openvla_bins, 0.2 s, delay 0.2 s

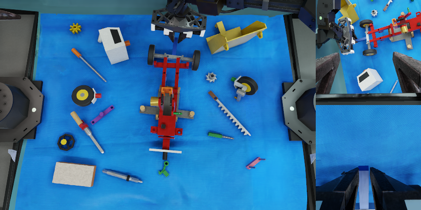R 57 -211 681, -1 23 97, 99 13 -2, 11. L -149 -128 220, 77 9 64, -22 97 13, 63. Camera 657, 1 -23 -97

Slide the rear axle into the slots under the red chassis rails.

128 128 128 128 128 128 0 128 128 128 128 128 128 255
